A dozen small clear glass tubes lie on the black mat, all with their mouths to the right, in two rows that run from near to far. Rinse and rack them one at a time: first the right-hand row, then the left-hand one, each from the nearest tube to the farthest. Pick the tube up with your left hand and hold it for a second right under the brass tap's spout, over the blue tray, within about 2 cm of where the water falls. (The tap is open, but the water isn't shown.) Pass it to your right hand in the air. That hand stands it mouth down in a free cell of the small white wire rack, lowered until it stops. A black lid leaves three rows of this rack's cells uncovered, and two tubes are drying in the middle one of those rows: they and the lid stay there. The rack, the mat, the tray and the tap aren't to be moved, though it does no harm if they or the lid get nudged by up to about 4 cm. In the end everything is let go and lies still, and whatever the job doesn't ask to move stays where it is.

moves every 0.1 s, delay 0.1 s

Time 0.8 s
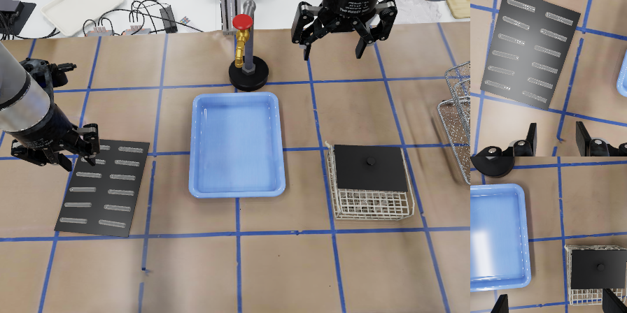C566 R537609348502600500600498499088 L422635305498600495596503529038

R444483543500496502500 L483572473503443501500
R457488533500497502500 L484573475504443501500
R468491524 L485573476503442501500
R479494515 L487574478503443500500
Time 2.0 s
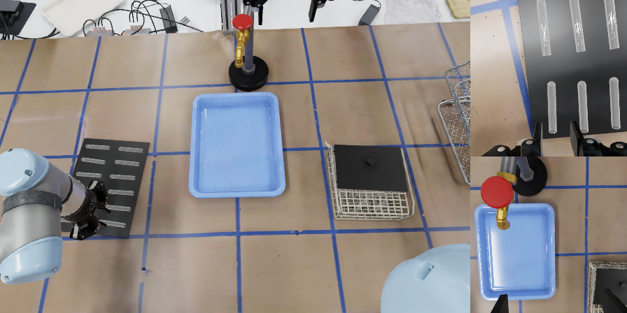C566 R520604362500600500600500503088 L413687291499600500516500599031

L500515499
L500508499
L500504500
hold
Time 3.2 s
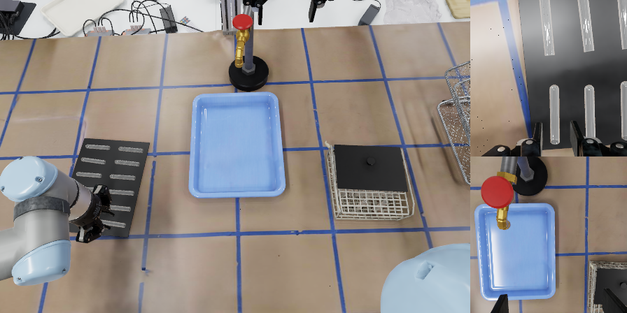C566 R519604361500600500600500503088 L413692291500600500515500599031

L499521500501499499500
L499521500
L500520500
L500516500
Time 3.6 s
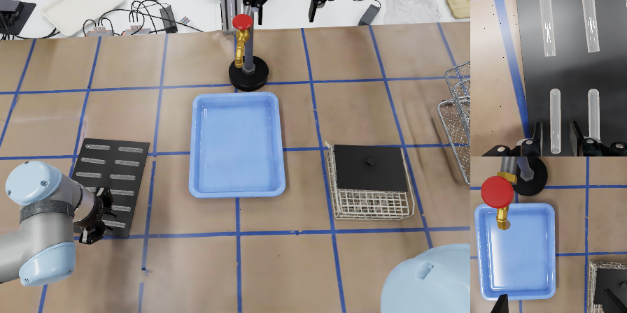C566 R519604362500600500600500503088 L413697291500600500515500599031

L500512500
L500508500
L500504500
L500502500
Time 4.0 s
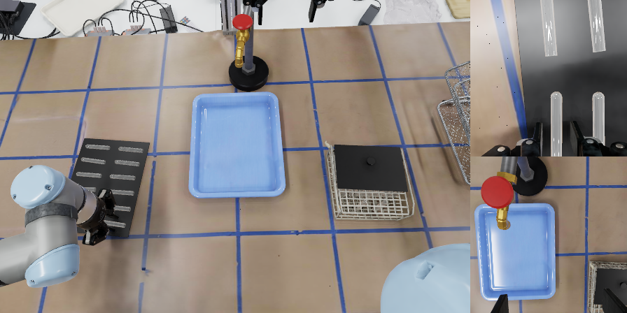C566 R519604362500600500600500503088 L412700291500600500514499599031

hold
hold
hold
R500500500500500500460 L500500500500500500470
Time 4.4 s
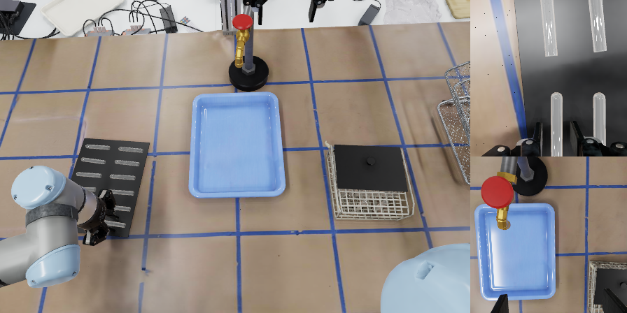C566 R519604362500600500600500503088 L412700291500600501514499599031

R500499500500500500460 L500500500500500500470
R500499500500500500460 L500500500500500500470
hold
R500500500500500500460 L500494500500500500481
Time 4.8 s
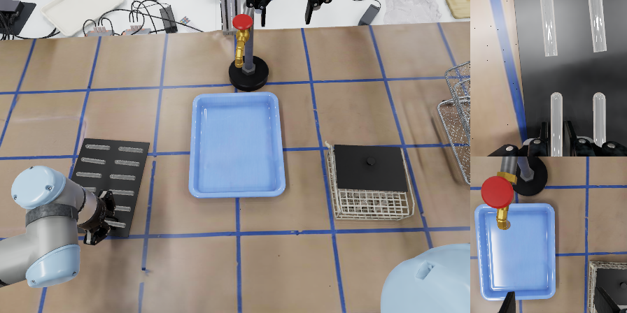C566 R519604362500600500600500503070 L412700291500600501514499599015

R500500500500500500467 L501487500500500500490
R500500500500500500481 L504469504500501500490
R500500500500500500482 L508452509501501501490
R500500500500500500491 L520437522506505501490
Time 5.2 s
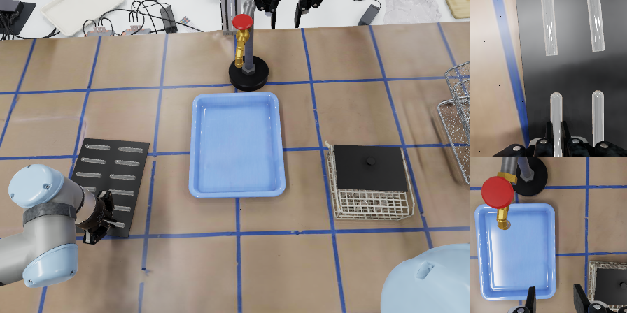C566 R519604362500600500600500503036 L413698291501600500515500599010

L530428532510509501490
L541430544517515502490
L549436552523520503490
L556446558528523505490
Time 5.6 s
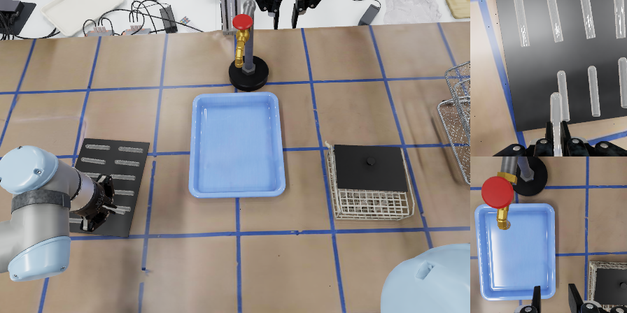C566 R519604362500600500600500503030 L419682298500600508521493597010

L560455563531526507490
L563463565532527509490
L564470567533527511490
L565476568533526513490
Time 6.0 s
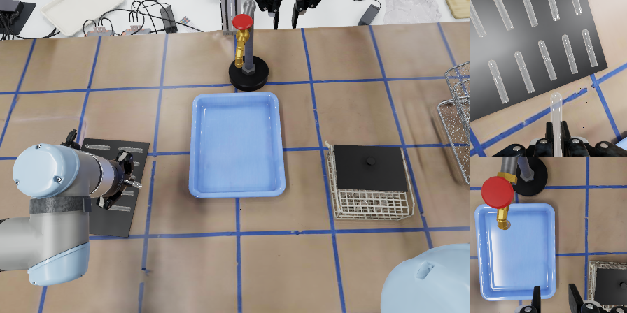C566 R519604362500600500600500503030 L433671313499595532542472586010

L566479568533525514490
L567482568533524516490
L568484568533523517490
L568486567533522519490
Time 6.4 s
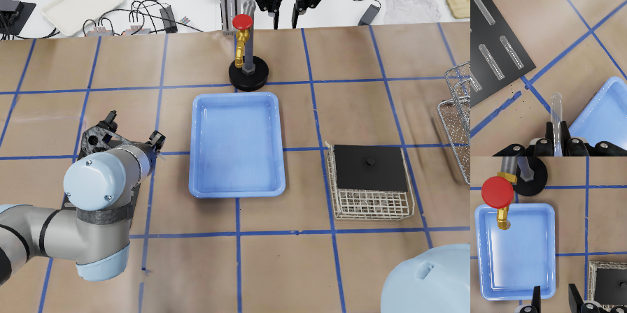C566 R519604362500600500600500503030 L448666330498582557562457565010

L569487566533521521490
L569489566533519522490
L570490565533517524490
L571492565532515524490
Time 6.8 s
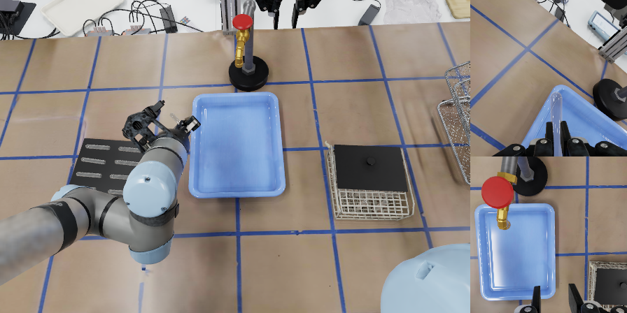C566 R519604362500600500600500503030 L464663346498563578580455539010

L571494564531513524490
L570497561526510520490
L567499558521507517490
L560501550514505512490
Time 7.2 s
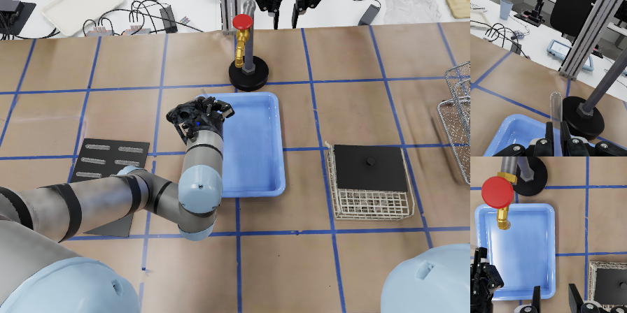C566 R519604362500600500600500503030 L481661362497541591591464519010

L553502544509503508490
L541502533505502504490
L531502525503501502490
L520502516
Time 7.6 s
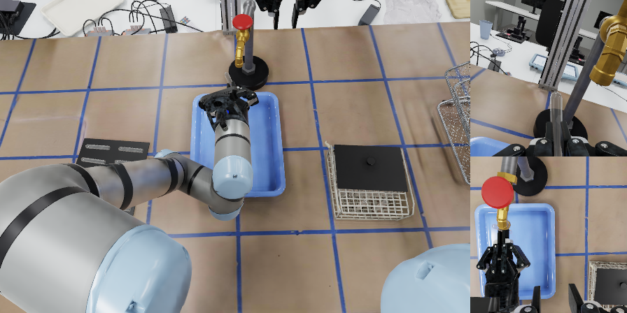C566 R519604362500600500600500503030 L494661373498532595595470513010

L512501509
L507501505
L503500502
L502500501
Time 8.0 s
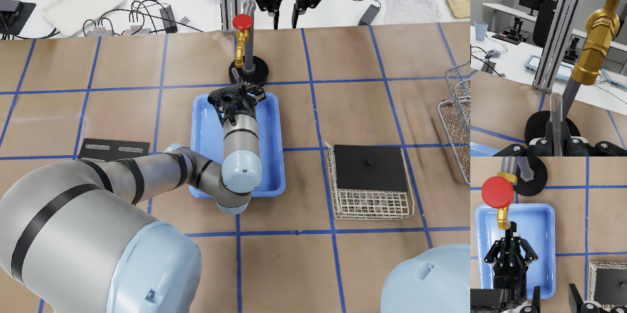C566 R519604362500600500600500503030 L498662376498531595595470512010

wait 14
R497506499
R494511498
R486527495 L500500495502500502490
R478541492 L500499490504501504490
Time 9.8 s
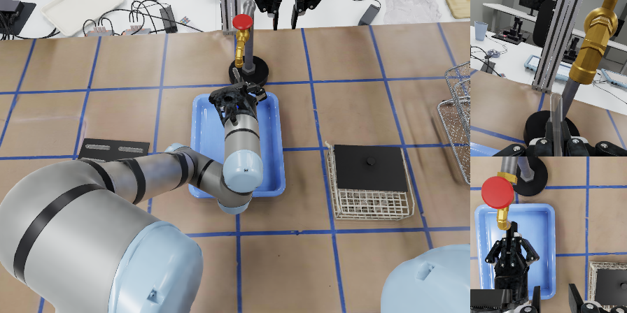C566 R519605362500600500600500503030 L498662376498531595595470512011

R471557490 L502497476509502509490
R465570488 L505495464513503514490
R465574487 L510488455518504519490
R466575487 L514482450520504522490
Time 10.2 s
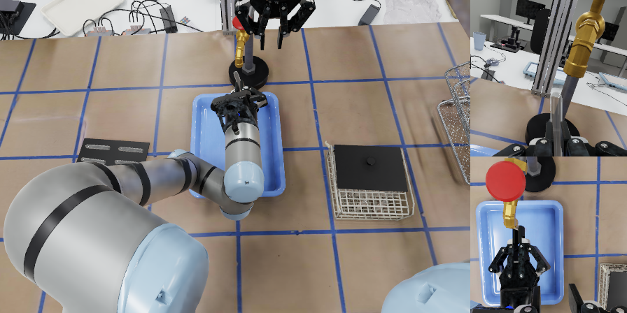C566 R513617360500600500600500503030 L499661372497525597597476509011

R474569490 L517478455520503521490
R482564492 L518476461518502519490
R489556495 L516479472514501515490
R494549497 L513482481511500511490
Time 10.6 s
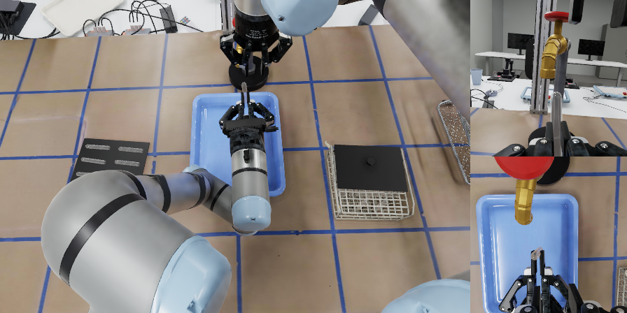C566 R506633357500600501600500503030 L502656361498508600600492503011

R497538498 L509488489507500507490
R498529499 L506493494504500504490
R499519499 L503496497502500502490
R499513499 L502498499
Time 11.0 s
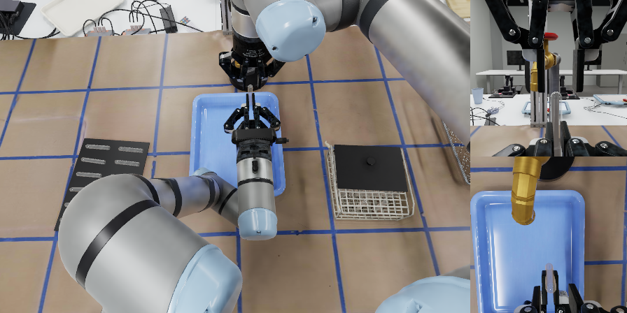C566 R505642357500600501600500503030 L505652358497501600600499503011

R500508499
R500505499
R500504499
R500503500
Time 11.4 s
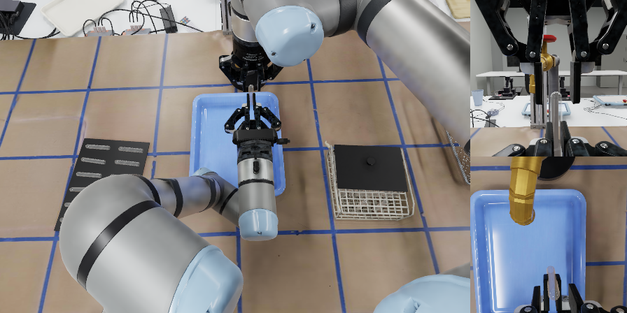C566 R505644357500600501600500503030 L505652357498500600600500502011

R500503500
R500502500
hold
hold
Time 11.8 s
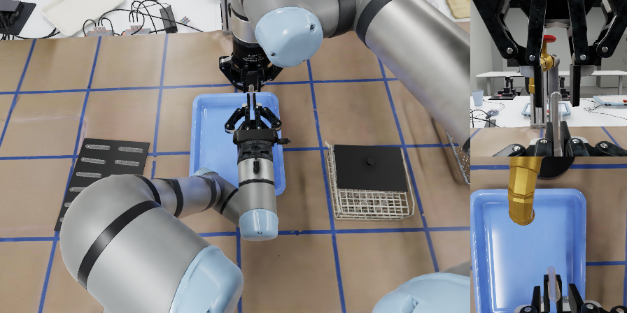C566 R505645357500600500600500503030 L505652357497500600600500503011

hold
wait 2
R500499501500500500470
R499499502500500500470
R499499502500500500470
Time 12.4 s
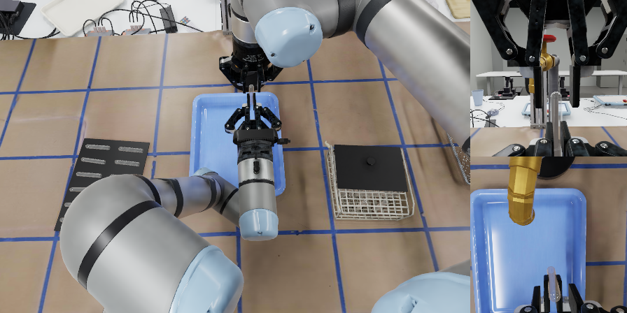C566 R505645357500600500600500503030 L505652357497500600600500503011

R499499502
R500499501500500500481
R500499501500500500490
R500499501500500500490
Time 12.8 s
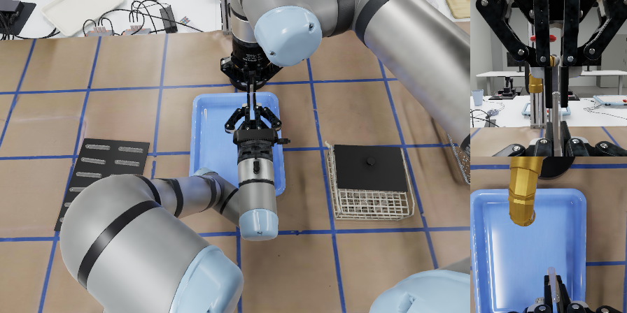C566 R505645357500600500600500503010 L505652358497500600600500503010

R500499501500500500490 L500500499500500500520
L500500499500500500520
L500500499500500500520
L500500499500500500520
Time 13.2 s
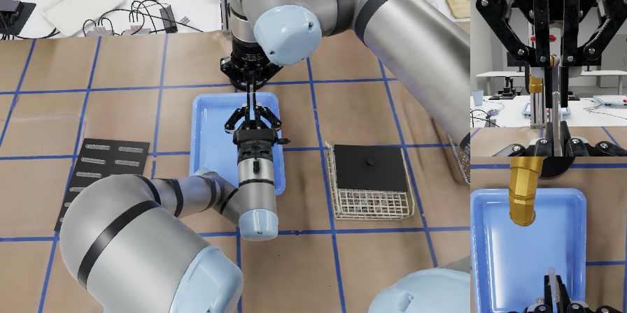C566 R505645357500600500600500503010 L505652357497500600600500503013

L500500499500500500516
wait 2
L500499493
L500499487
L491499472499500499500
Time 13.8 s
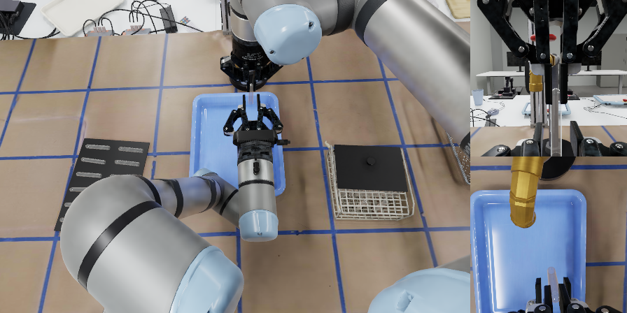C566 R505645357500600500600500503010 L505652357497500600600500503031

L482498458498500497500
R506501499 L461500456491499491500
R512500499 L443503457484498484500
R531500496 L432507461476496477500
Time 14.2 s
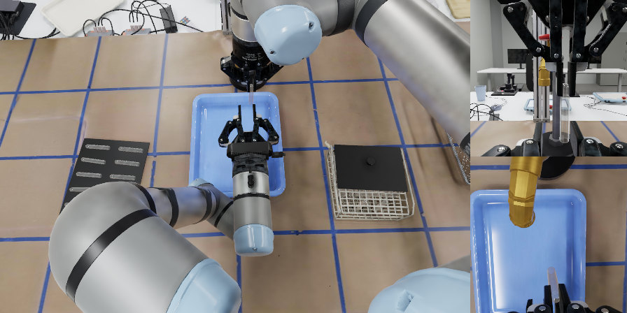C566 R505645357500600500600500503010 L501653349497503600600497503031

R547499493 L427511464470495471500
R567500483500498500490 L426515463466492467500
R581500475500496500490 L427518462463489465500
R586501466500486500490 L428521460462485465500
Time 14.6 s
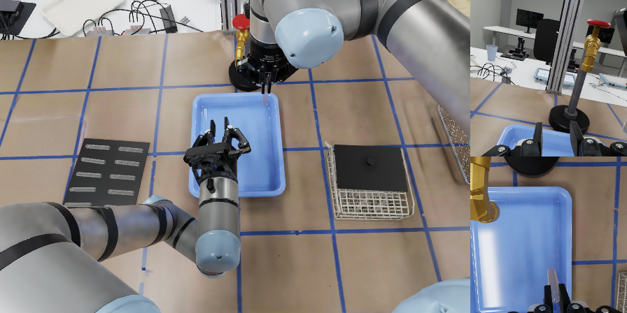C566 R515645355500600500600500504010 L484654340497526596597477509031

R586501460500476500490 L429522458461482466500
R581502456500466500490 L430523457460479467500
R576502454500458500490 L430523456460477469500
R572502452500454501490 L431523455460474471500
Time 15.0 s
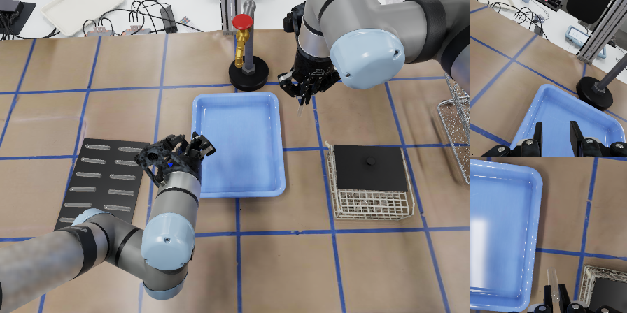C566 R536646347501600499598499521010 L467659331497557582584457532031

R569502450500451501490 L432523455461472473500
R567502448500450501490 L433524455461470475500
R565503447500450501490 L433524455461468477500
R564504446501450500490 L434526456461467480500
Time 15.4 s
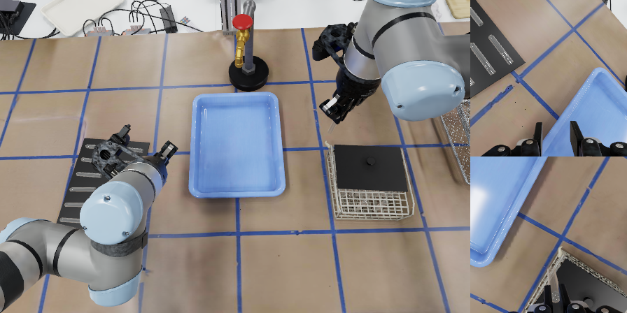C566 R554646335500600499582500557010 L450665321497581558563456564031

R564505445501450500490 L435527458461465483500
R563507445501449500490 L436531460462465486500
R563509445500449500490 L436535461463465489500
R562513447500452500490 L440541465468470492500
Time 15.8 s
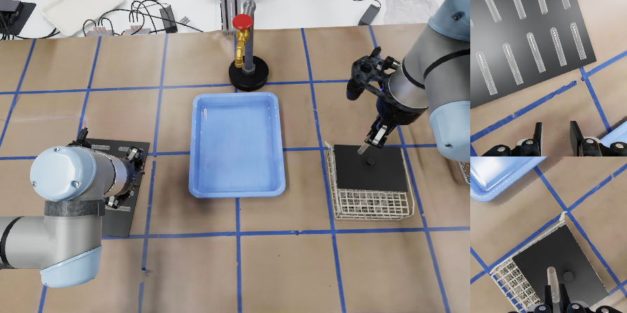C566 R569647322500600500551500586010 L434672311498596528536474590031

R561516448500455500490 L443546469473475495500
R558521451500465500490 L452547476481483497500
R556526454500473500490 L461546483488489498500
R548531461500483500490 L472539489493493499500
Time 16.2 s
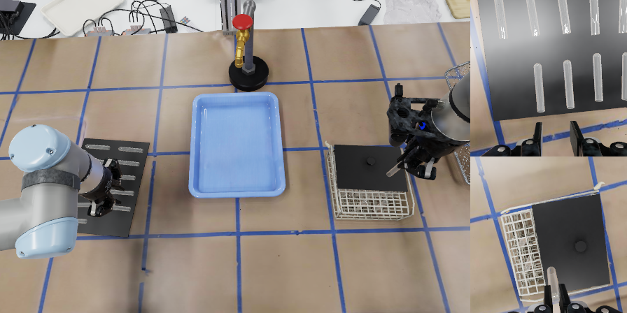C566 R585651309500600500516500599010 L420683304499600505514495599031

R542535467500490500490 L480532493496497499500
R531535476500495500490 L488521496
R523534483 L493513498
R515528489 L496507499
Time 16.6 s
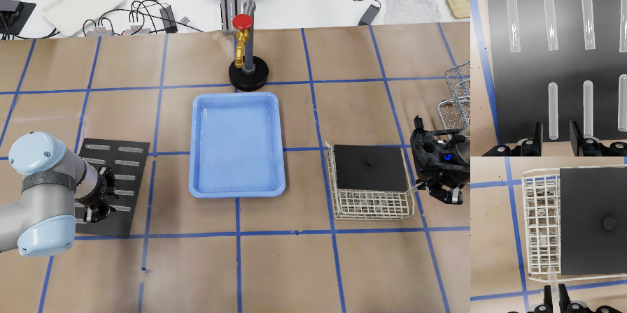C566 R595659301500600500505500600010 L415691302500600500510500599031

R509522494 L498503499
R505515497 L499502500
R503509499
R501505500
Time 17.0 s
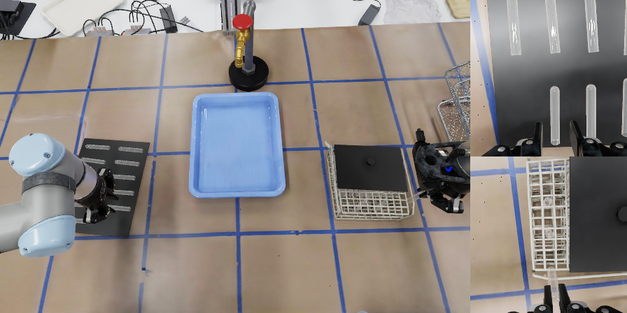C566 R598665299500600500505500600010 L414692302500600500510500599031

R501502500
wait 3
R499504500 L501505500
R499508501 L501511500
R499511500 L501517500
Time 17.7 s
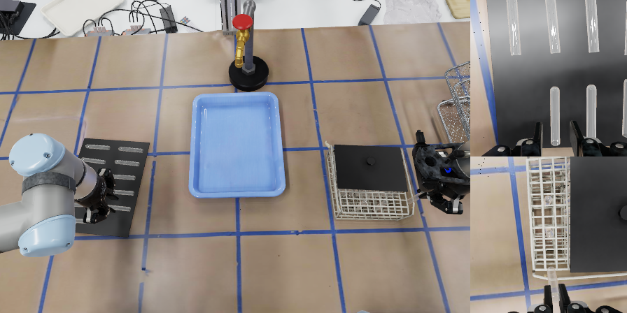C566 R598666299500600500505500600010 L414692302500600500510500599031

R499512500 L501522499
R499511500 L500522499
R499510500 L500521499
R499509500 L500517499
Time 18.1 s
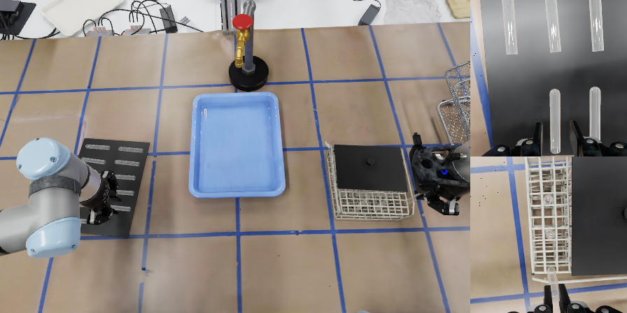C566 R598668299500600500505500600010 L414697302500600500510500599031

R499509500 L500513499
R499508500 L500508499
R499507500 L500505500
R500505500 L500503500
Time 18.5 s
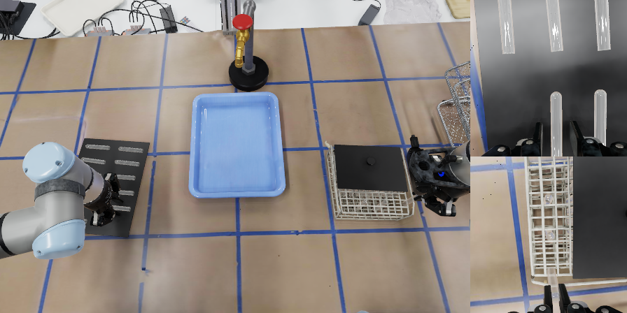C566 R598671299500600500505500600010 L414700302500600500510500599031

R500503500
R500502500
hold
hold
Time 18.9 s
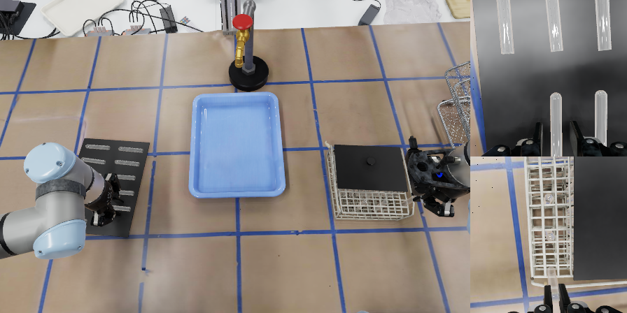C566 R598672299500600500505500600010 L414701302500600500510500599031

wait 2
R500502500
R500505500
R500510500
R500516500
R500520500
R500523500
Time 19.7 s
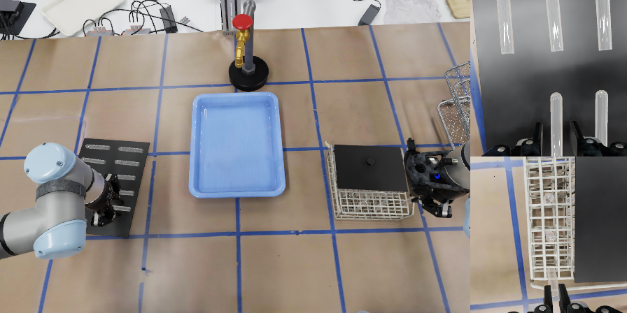C566 R598674299500600500505500600010 L414701302500600500510500599031

R500523500
R500522501
R500520501
R499518501
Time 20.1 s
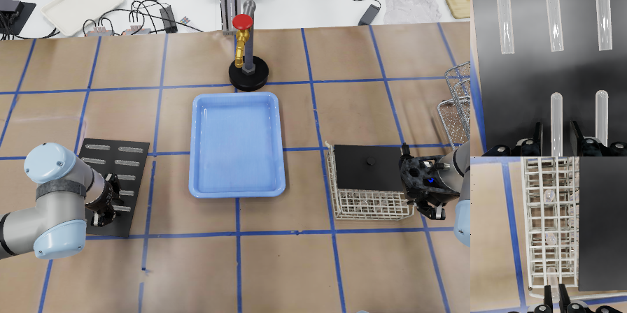C566 R598679299500600500505500600010 L414701302500600500510500599031

R499515500
R499513500
R500510500
R500507500
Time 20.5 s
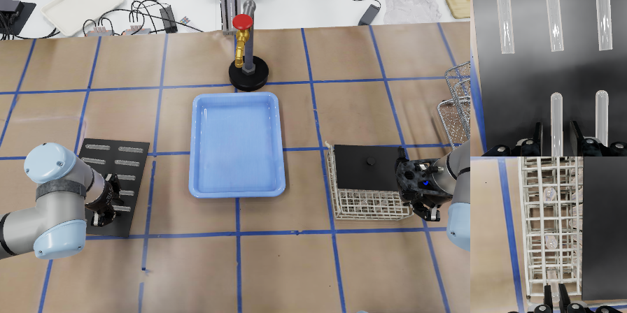C566 R598683299500600500505500600010 L414701302500600500510500599031

R500505500
R500503500
hold
hold
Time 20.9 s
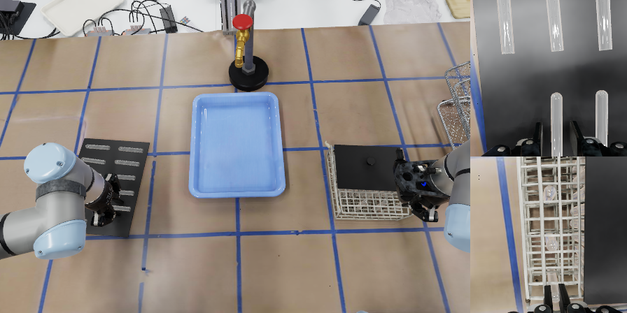C566 R598685299500600500505500600010 L414701302500600500510500599031

hold
hold
R500499500500500500520 L500500500500500500470
R500499500500500500520 L500500500500500500470
R500493501500500500520 L500500500500500500470
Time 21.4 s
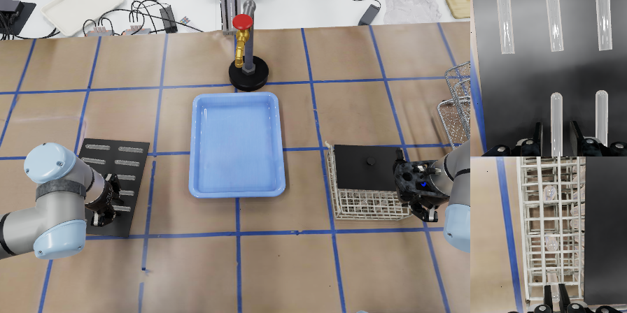C566 R598685299500600500505500600010 L414701302500600500510500599031

R499486501500500500520
R495468506500500500513 L500493500500500500481
R491452511 L501485500500500500490
R478437523 L505466504501500500490
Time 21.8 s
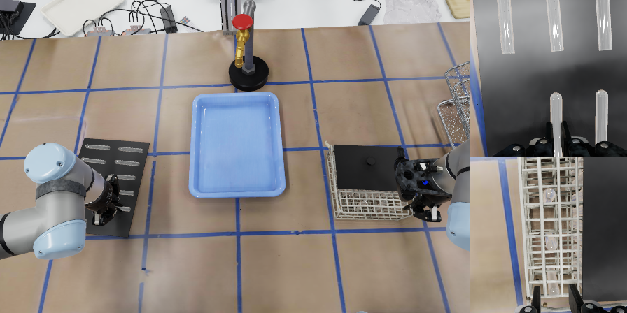C566 R598682299500600499505501600030 L414700302500600500510500599011

R468426534500502500500 L509448508502501500490
R458426543501512500500 L522435520508507501490
R452430549501522500500 L534426531514512501490
R449438551501534500500 L546430541521519503490
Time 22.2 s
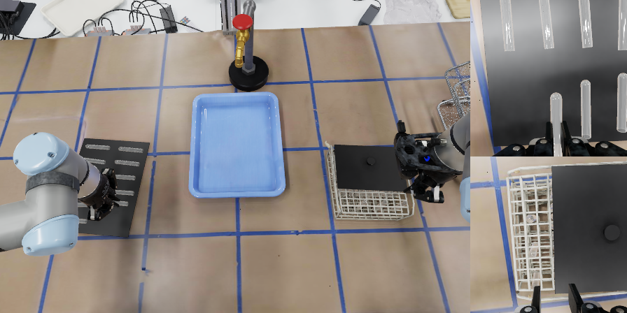C566 R591666307500600500508500600030 L416690304500600502512498599011

R448446552500542500500 L555437549527524504490
R448453552500548500500 L561448555531527507490
R448457553500551500500 L566456559533529509490
R447461554500552500500 L568465561535530512490
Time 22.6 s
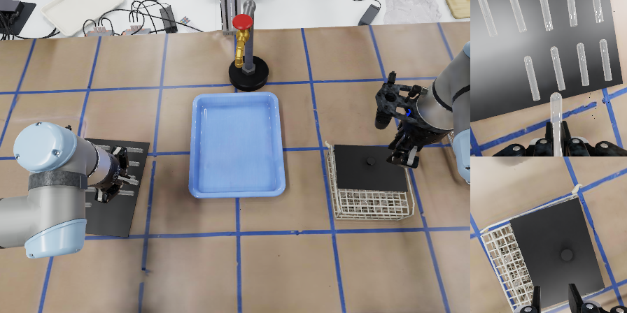C566 R579652319500600500539500592030 L428674315499597523530479593011

R447463554500553500500 L570472562535530513490
R446466555500553500500 L572478563535529516490
R446468555500553500500 L573481563535528518490
R445470555500553500500 L573484564535526520490
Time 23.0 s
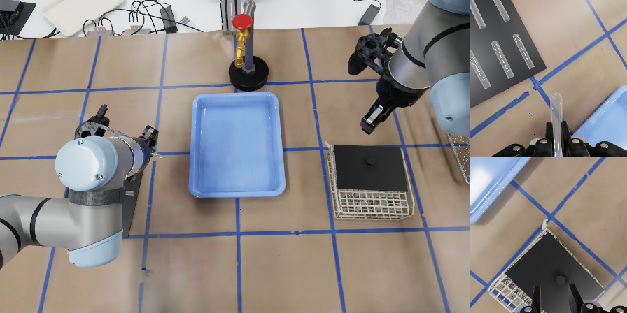C566 R566643332500600500575500566030 L445667331498586551555459573011

R445471555500553500500 L574486563535524522490
R447473554500548500500 L574488563535522523490
R449475552500543500500 L574490562535521525490
R454478547500533500500 L575492562534518526490
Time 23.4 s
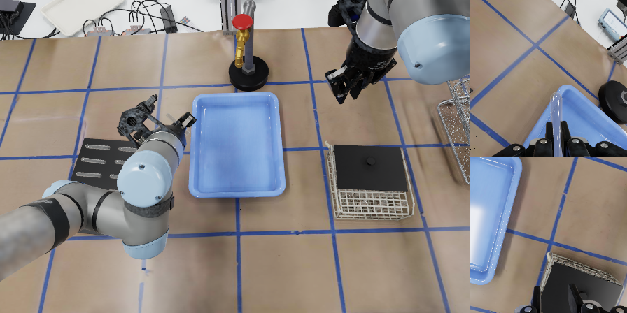C566 R553636346500600500596500529030 L462663347497567574576453545011

R459481542500524500500 L575494562534517527490
R467485533500515500500 L573497560529513524490
R475489526500509500500 L572500558525510521490
R484493517500505500500 L564503551518506515490
